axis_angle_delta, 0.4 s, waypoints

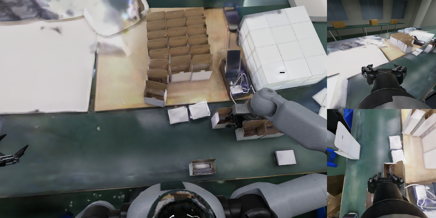R 345 -295 74, -1 26 -97, 100 2 0, 24. L 306 584 257, 73 -40 -56, -48 -88 0, 102. Camera 96 24 1178, 30 -2 -95, -8 -100 0

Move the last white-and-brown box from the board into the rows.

right position: 0.0 0.0 2.3; rotation: 0.06 0.25 -0.97 0.1; gripper: 2.5
left position: 1.4 -1.1 0.2; rotation: 0.38 0.11 -0.92 3.0; gripper: 6.1
